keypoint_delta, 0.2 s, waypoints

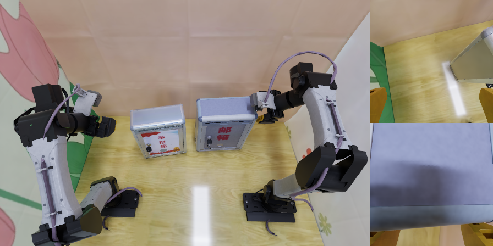R 256 628 442, -58 78 23, -5 -31 95, 57. L -305 571 369, 18 79 58, 96 0 -29, 94. Camera 873, -2 85 53, 100 2 0

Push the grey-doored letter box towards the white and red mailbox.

R483497505499499489491496497 L500500500504500499496500501
